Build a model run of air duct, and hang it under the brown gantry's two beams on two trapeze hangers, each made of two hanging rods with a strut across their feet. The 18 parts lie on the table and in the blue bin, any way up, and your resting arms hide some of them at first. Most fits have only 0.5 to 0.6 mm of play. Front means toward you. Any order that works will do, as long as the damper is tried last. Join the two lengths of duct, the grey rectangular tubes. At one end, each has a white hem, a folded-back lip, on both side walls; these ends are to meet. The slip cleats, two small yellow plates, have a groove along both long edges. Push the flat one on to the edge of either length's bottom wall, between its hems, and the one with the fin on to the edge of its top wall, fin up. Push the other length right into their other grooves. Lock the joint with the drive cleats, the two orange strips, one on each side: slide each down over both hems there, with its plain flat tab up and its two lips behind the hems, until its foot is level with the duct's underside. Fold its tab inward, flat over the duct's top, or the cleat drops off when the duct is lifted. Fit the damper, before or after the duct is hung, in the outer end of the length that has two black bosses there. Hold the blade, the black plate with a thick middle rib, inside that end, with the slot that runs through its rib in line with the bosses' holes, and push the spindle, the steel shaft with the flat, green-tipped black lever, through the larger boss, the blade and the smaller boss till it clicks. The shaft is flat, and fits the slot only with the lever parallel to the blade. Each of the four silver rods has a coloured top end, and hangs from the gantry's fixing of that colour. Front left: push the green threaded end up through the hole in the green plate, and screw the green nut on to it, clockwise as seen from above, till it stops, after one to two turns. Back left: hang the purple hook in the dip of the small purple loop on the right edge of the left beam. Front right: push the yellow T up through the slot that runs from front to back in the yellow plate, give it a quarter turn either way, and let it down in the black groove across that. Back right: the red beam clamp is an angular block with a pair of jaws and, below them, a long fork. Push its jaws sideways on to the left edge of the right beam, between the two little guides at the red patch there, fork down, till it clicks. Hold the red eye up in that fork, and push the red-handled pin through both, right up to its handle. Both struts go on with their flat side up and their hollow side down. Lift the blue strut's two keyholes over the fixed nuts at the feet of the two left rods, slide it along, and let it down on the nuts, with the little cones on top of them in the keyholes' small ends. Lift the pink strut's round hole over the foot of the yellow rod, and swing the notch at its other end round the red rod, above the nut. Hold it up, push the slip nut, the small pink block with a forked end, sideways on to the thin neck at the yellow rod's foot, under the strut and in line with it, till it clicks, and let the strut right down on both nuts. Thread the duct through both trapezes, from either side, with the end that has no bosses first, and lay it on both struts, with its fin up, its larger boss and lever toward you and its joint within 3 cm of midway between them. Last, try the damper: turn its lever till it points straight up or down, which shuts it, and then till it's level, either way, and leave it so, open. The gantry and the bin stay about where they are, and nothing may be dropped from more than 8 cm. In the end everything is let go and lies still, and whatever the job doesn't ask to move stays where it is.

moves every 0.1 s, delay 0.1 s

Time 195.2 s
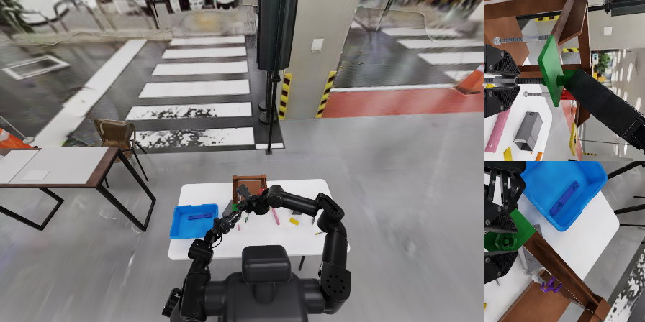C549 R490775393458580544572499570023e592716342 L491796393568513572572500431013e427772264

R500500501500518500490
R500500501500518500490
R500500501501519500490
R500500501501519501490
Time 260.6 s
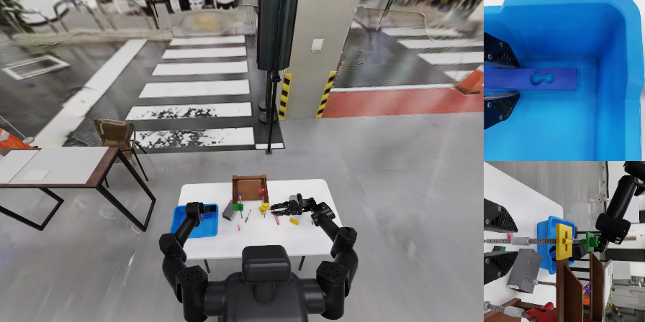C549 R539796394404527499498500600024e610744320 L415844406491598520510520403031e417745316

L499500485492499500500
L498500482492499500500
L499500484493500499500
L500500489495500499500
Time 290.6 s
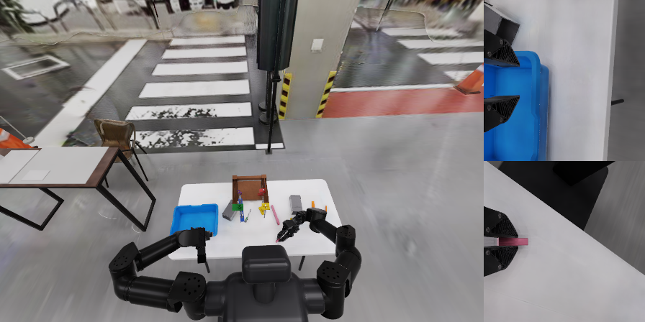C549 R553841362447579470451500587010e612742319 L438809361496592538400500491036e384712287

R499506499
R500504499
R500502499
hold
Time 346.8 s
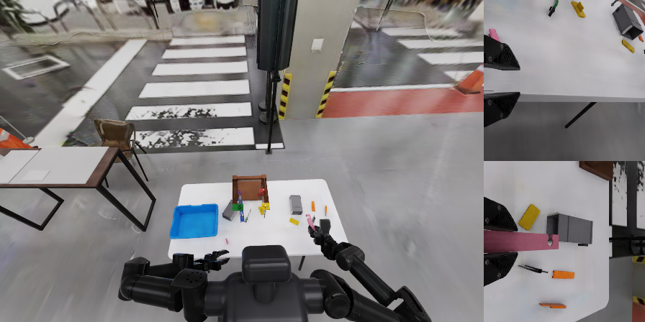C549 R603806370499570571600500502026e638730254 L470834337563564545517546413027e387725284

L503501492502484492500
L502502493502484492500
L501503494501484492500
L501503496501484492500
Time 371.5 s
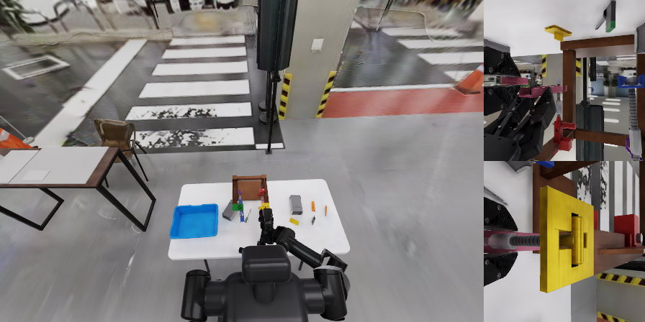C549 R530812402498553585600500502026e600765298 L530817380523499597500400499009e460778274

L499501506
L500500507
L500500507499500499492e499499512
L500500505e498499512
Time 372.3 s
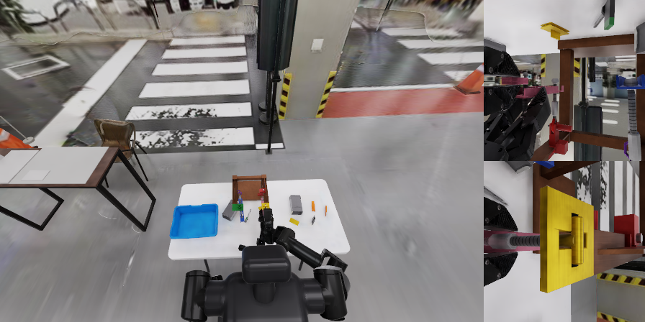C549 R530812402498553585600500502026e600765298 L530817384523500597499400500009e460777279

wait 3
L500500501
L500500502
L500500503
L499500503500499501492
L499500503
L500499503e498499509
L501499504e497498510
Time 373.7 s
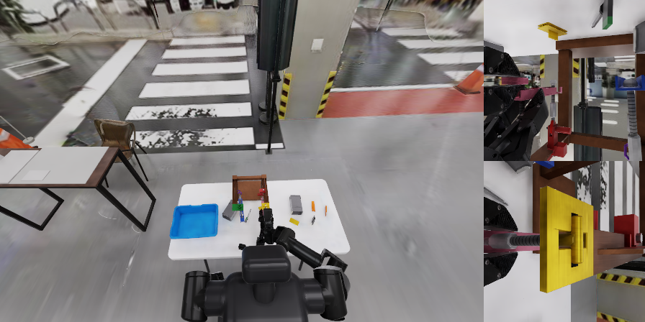C549 R530812402498553585600500502026e600765298 L529818386522500597500400500009e459777282

L500499505
L500499506
L500499506e498498510
L500499506e498498510
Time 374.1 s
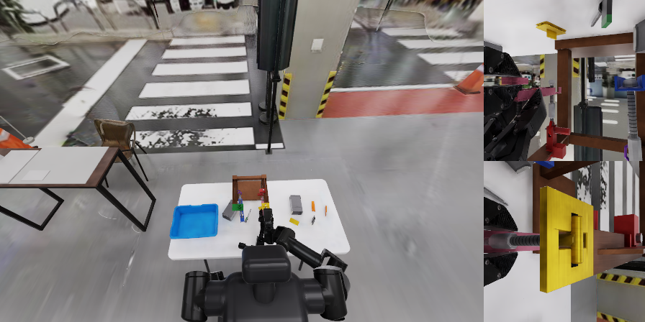C549 R530812402498553585600500502026e600765298 L529818387522500598499400500009e460776283

L500500500
R499502499 L500500500
R499502499
hold
L500500502
L500500503
L500500503
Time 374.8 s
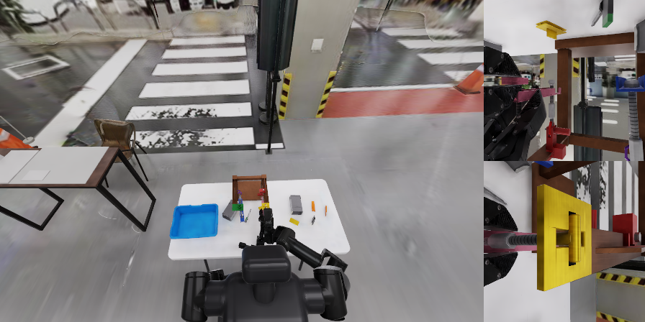C549 R531811403498553585600500502026e600765298 L530818388522500597500400500009e460776285

L500500504
R499501499 L499500503
R498501498 L499500503
R498501498 L498500502
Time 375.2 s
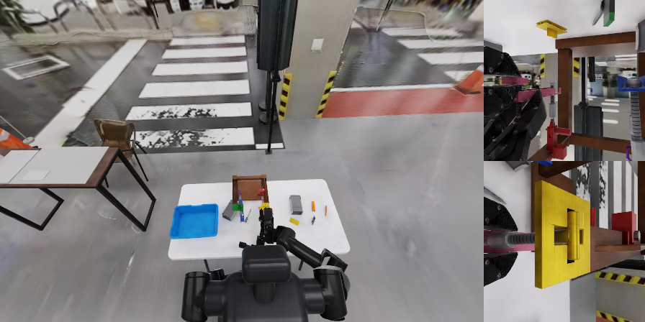C549 R531811403499553585600500502026e600765298 L530818388522500597500400500009e460776285

R498501498 L498500502
R498501498 L499500502
R498501498 L499500502
R498501498 L498500502
R498501498 L498500502
R498501498 L499500501
R498501498 L499500499
R498501498 L498500498
R498501498 L499500496
R499501499 L499500497
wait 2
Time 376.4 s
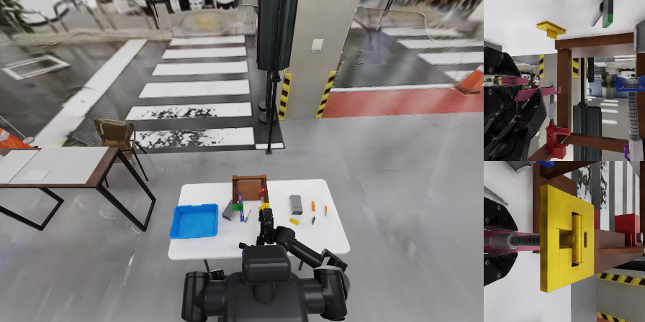C549 R530812402498553585600500502026e600765298 L530818387522500598500400500009e460776285

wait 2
L500499500500500500514
L500499500500500500510
L501500500500500500508
L500500500
hold
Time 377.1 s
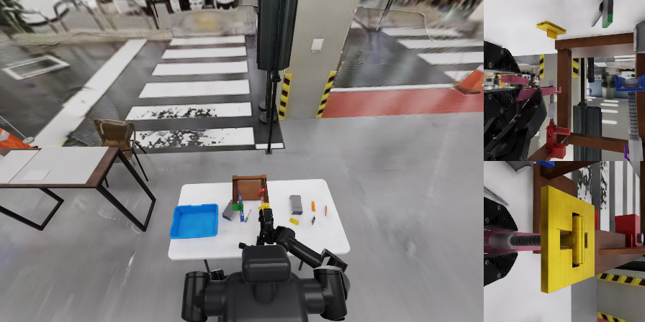C549 R530812402498553585600500502026e600765298 L530818387522500598500400500018e459776285

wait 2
L499500495
L498500491
L498500488
L498500489
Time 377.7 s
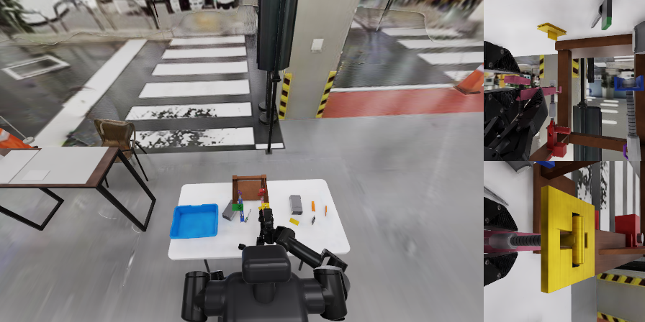C549 R530812402498553585600500502026e600765298 L529818385522500598500400500018e459777283

L498500490
L497500491
L498500494
L499500494
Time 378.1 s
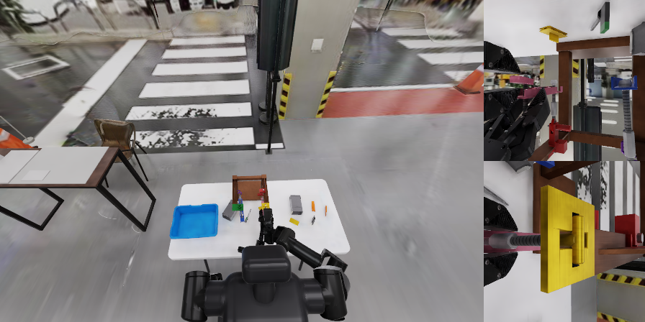C549 R530812402498553585600500502026e600765298 L528818381522500598500400500018e457777281

L498499493
L498500492e494500501
L499500496e495499504
hold
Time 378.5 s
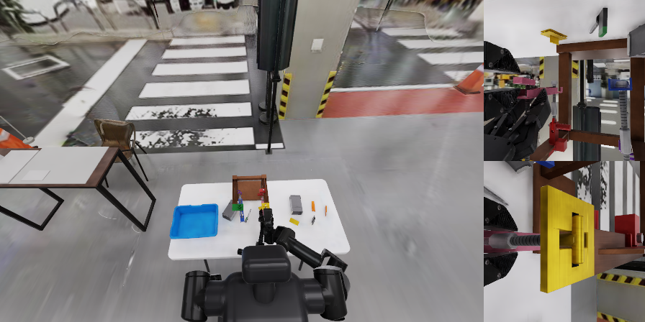C549 R530812402498553585600500502026e600765298 L528818378522500598500400500018e456777281

hold
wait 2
R500501500
R500502501
R500505501
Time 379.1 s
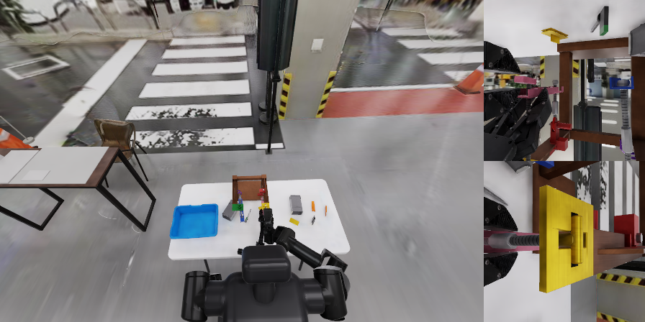C549 R530812403498553585600500502026e600766298 L528818378522500598500400500018e456777281

R500506500
R500507499
R500508499
R500508498
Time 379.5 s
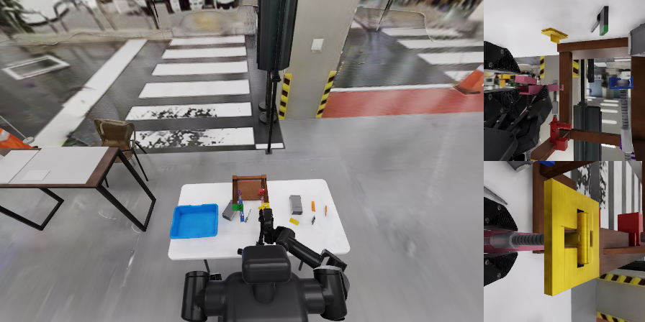C549 R530813403498553585600500502026e599766298 L528818378522500598500400500018e455777281

R499507498
R499506498
R500506498
R500505498
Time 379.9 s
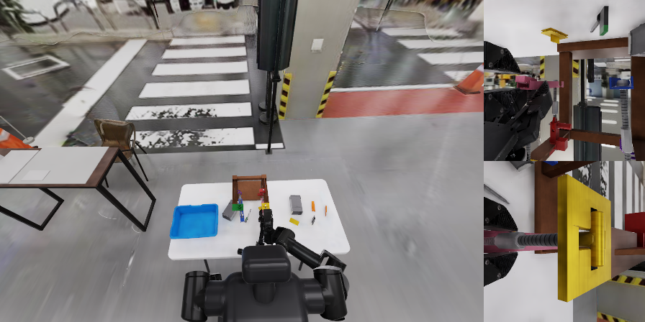C549 R530815403498553585600500502026e599766298 L528818378522500598500400500018e455777281

R500505498
R499503498
R499503498
R499502499
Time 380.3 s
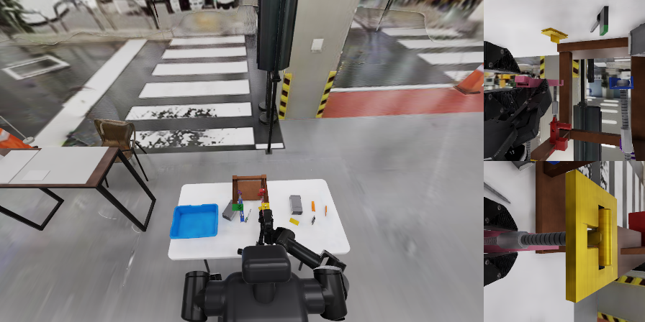C549 R530816403498553585600500502026e599766298 L528818378522500598500400500018e455777281

R500502499
R500502499
hold
hold
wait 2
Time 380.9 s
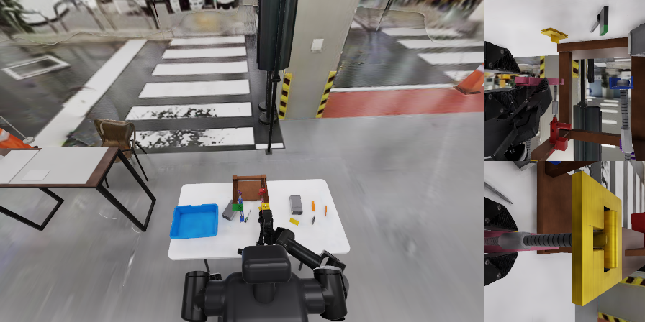C549 R530817403498553585600500502026e599766298 L528818378522500598500400500018e455777281

L492498497
L485497494499499499500
L476496489498498499500
L471493486497498498500
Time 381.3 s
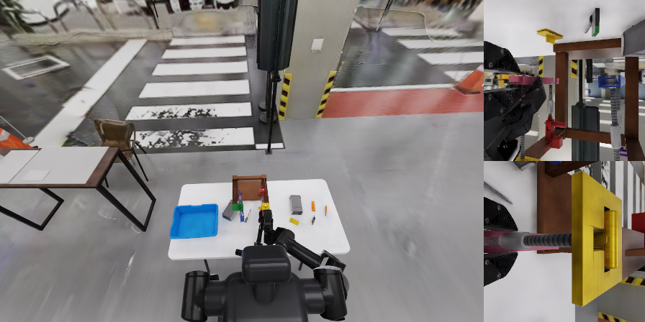C549 R530817403498553585600500502026e599766298 L523817377521501598499400501018e451777280

L470494487498498498500
L471492487499498498500
L470490486499498499500
L467490486498498500500
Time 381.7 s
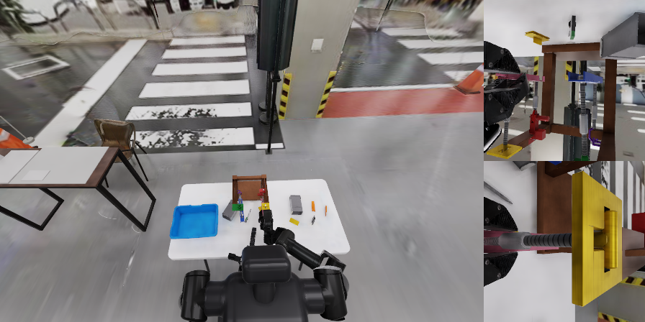C549 R530817403498553585600500502026e599766298 L509814371518503598497400504018e439775274

L481494491
L481492491e483495486
L475489489
L466490486
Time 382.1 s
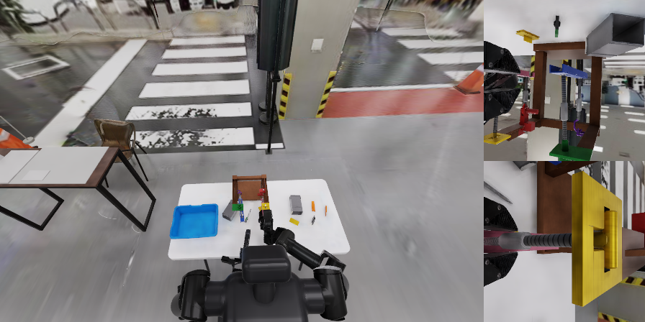C549 R530817403498553585600500502026e599766298 L501811367517504598497400505018e431773270

L481492491
L483489491
L477485489
L470483487501500501500
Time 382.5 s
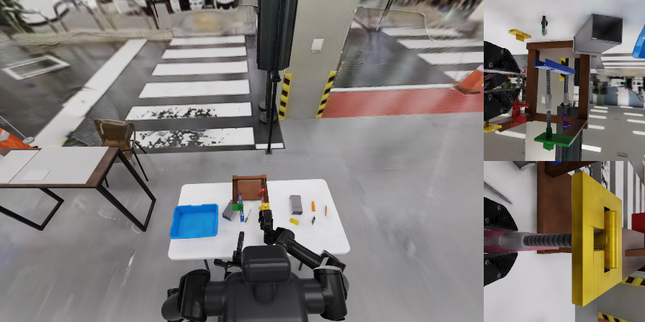C549 R530817403498553585600500502026e599766298 L492807362517505598497400505018e421768266

L482489491
L480484488502502500500e479483487
L472475483503503501500
L474478484503503502500
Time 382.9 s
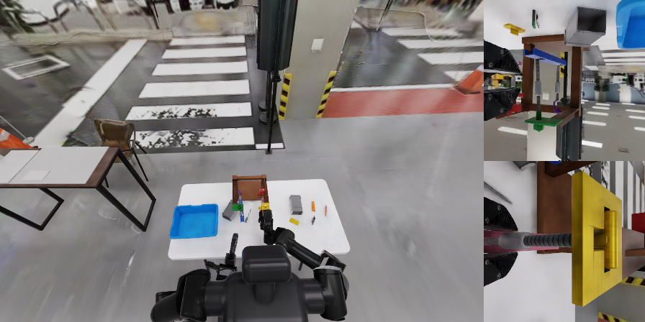C549 R530817403498553585600500502026e599766298 L482800357519502598498400503018e411762262

L486482488502503500500
L494491494
L498498498
hold
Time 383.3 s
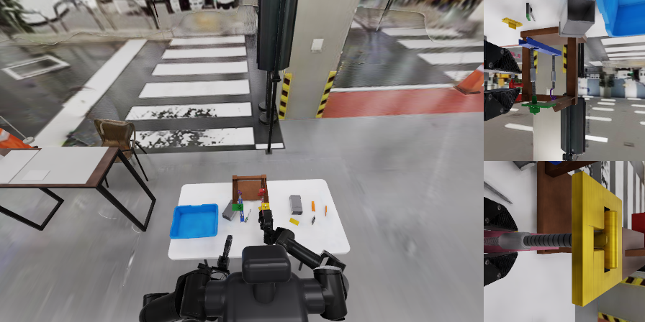C549 R530817403498553585600500502026e599766298 L476794353522500598499400500018e403754259

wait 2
R500500500500501500514
R500500500500501500512
R501500500500500500510
hold
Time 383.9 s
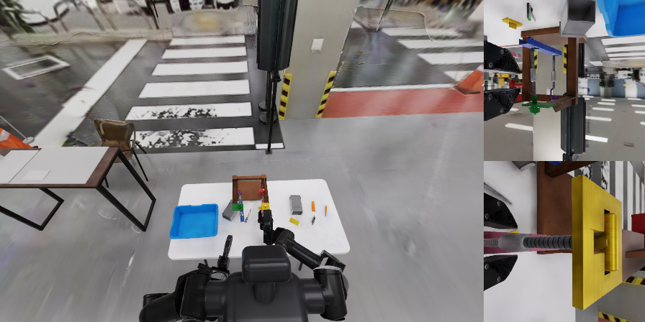C549 R530817403498553585600500502036e598767298 L476794353522500598499400500018e403754259

hold
hold
hold
R499497497
R499495493
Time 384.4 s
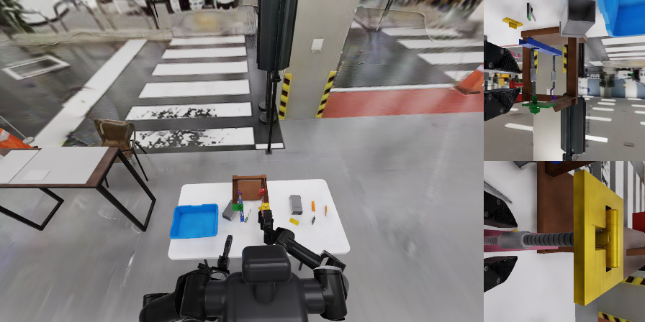C549 R530817403499553585600500502036e599766297 L476794353522500598499400500018e403754259

R500492487
R500490482
R499487478
R499486475
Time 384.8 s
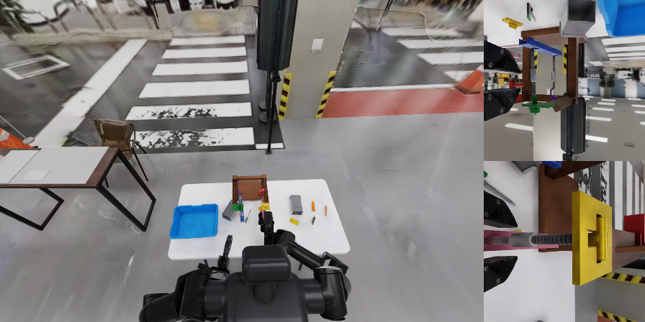C549 R531813397499553585600500501036e601766295 L476794353522500598499400501018e403754259

R499486474
R499486475
R507485475499500501500
R515484475499501502500
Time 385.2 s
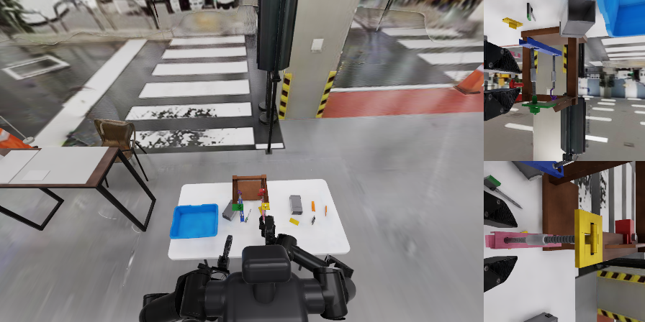C549 R532806386499554584600501501036e608764290 L476794353522500598499400501018e403754259

R524487477500502502500
R527490479500502502500e525488477
R526494482e521488479
R525496482
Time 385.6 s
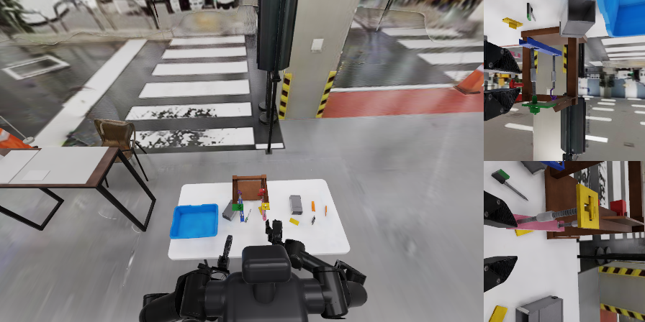C549 R541802379500554584600502499036e616760283 L476794353522500598499400501018e403754259

R528499480
R527502480
R522504483
R517505485500499499500
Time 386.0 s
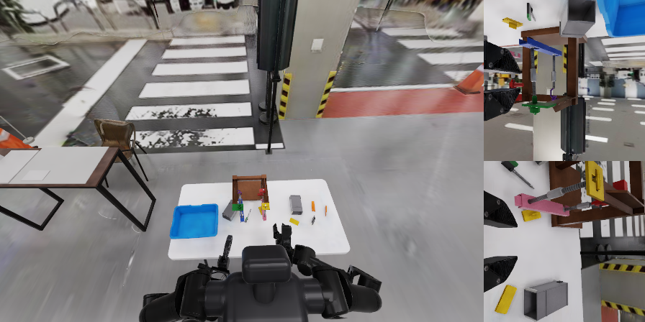C549 R552802372500554584600503498036e625753277 L476794353522500598499400501018e403754259

R513505488
R510505490500499499500
R508503492
R506503494
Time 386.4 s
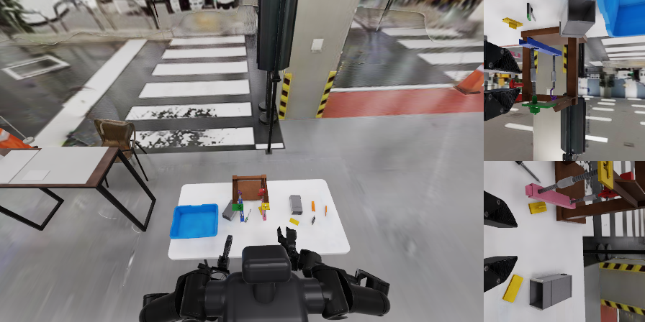C549 R557804367500554584600502499036e630747273 L476794353522500598499400501018e403754259

R504502496500499499500
R504503496
R505504495
R505505494500499499500
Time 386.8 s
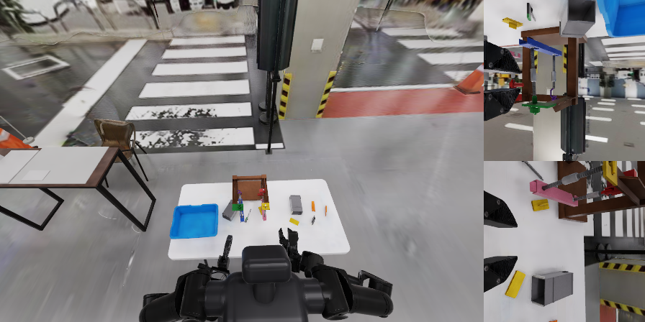C549 R559805366499553585600501500036e632745272 L476794353522500598499400501018e403754259

R505505495
R503503497
R501502499
hold
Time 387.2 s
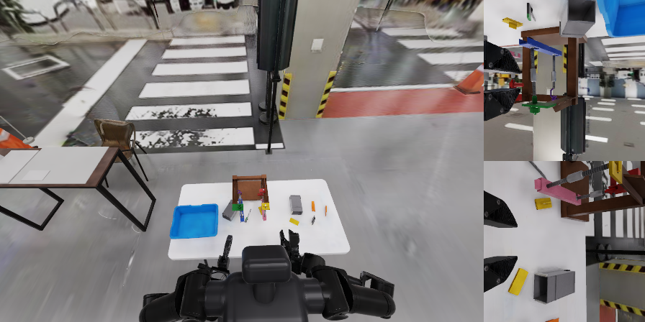C549 R560806364499553585600500501036e633744271 L476794353522500598499400501018e403754259

hold
R504503507498499500540
R507505513497499500540
R515505525496501499540
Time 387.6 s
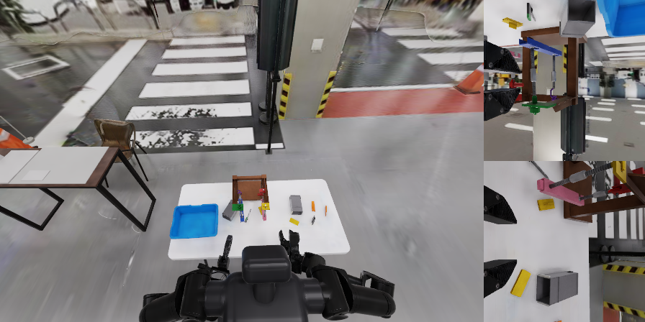C549 R561807365498555583600501502054e633744272 L476794353522500598499400501018e403754259

R517509530494501500526
R517505531496501500514
R517505530496501499506
R517508531495501499500
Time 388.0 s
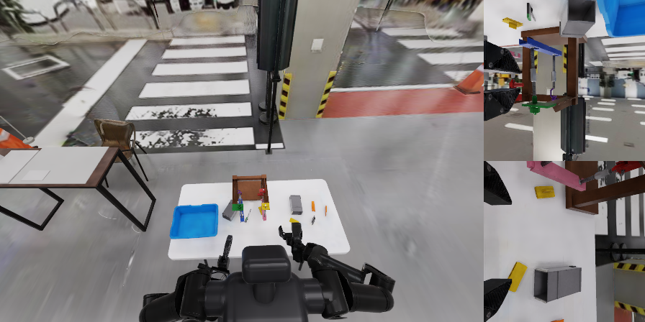C549 R566811375499562578600501501088e633743278 L476794353522500598499400501018e403754259

R519507535495501500500
R520508535494501500500
R520507535494501499500
R519507535494501500500
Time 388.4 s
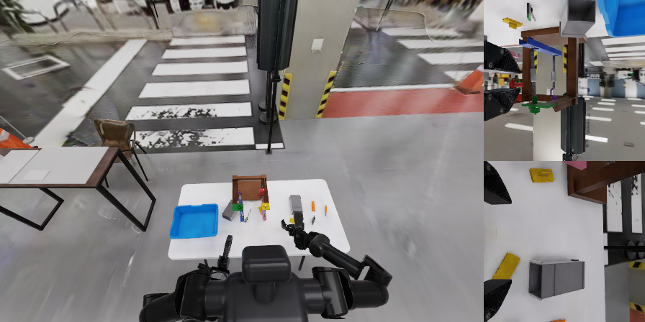C549 R574816389500570571600500500089e631744286 L476794353522500598499400501018e403754259

R519507534494502500500
R520507534494502500500
R519507534494501500500
R520508534494501500500
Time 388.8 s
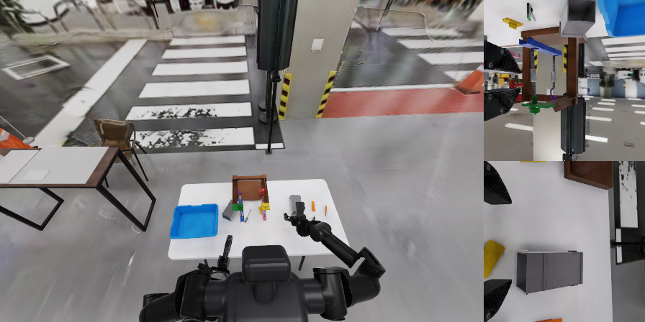C549 R579819400500576565600501499089e627746294 L476794353522500598499400501018e403754259

R519509534494501500500e482505528
R518509532494501500500e481503529
R512503521497502500500
R512502518497502499500
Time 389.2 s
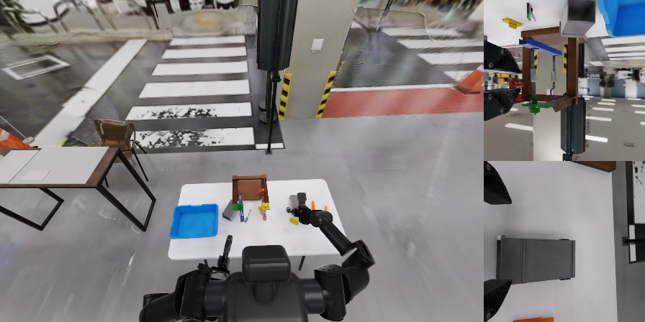C549 R587823413501581558600501497089e620747305 L476794353522500598499400501018e403754259

R510506517495500500500
R511504519496501500500
R510502516
R506504512498500500500
